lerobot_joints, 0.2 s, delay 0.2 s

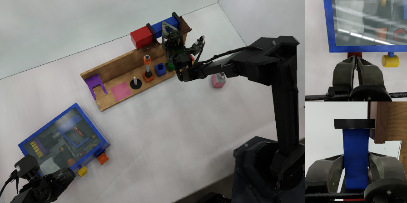R joints 5 40 22 19 -66 82, 585 -287 165, 98 -20 1, 1 2 -100, 37. L joints -1 6 51 1 24 -12, 283 293 70, 14 2 -99, 17 -99 0, 0. Camera 153 15 763, 31 -17 -94, -51 -86 -1
{"right_j1.pos": 5.0, "right_j2.pos": 40.1, "right_j3.pos": 22.3, "right_j4.pos": 19.4, "right_j5.pos": -65.6, "right_j6.pos": 81.6, "right_grip.pos": 54, "left_j1.pos": -1.0, "left_j2.pos": 6.3, "left_j3.pos": 51.4, "left_j4.pos": 1.3, "left_j5.pos": 23.9, "left_j6.pos": -12.1, "left_grip.pos": 0}

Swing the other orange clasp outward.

{"right_j1.pos": 5.0, "right_j2.pos": 40.1, "right_j3.pos": 22.3, "right_j4.pos": 19.4, "right_j5.pos": -65.6, "right_j6.pos": 81.6, "right_grip.pos": 0, "left_j1.pos": -0.8, "left_j2.pos": 7.1, "left_j3.pos": 53.0, "left_j4.pos": 1.8, "left_j5.pos": 21.8, "left_j6.pos": -12.6, "left_grip.pos": 0}
